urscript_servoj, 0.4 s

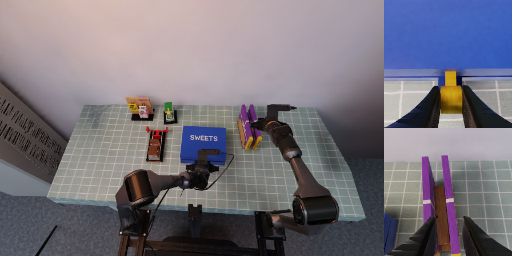R joints 6 80 -59 -11 30 15, 390 -265 234, 69 0 -73, -1 -100 -1, 23. L joints -67 105 -58 50 40 -104, 248 -2 79, 57 -4 -82, -5 -100 2, 18. Camera -126 20 1053, 50 3 -86, 2 -100 -2
servoj([0.1066, 1.3908, -1.0286, -0.1852, 0.5202, 0.2640]) # right
rq_move(194) # right
servoj([-1.1618, 1.8334, -1.0050, 0.8794, 0.7036, -1.8106]) # left
rq_move(208) # left

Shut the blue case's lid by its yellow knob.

rq_move(196) # right
servoj([-1.1669, 1.8548, -0.9978, 0.9048, 0.6961, -1.8646]) # left
rq_move(220) # left
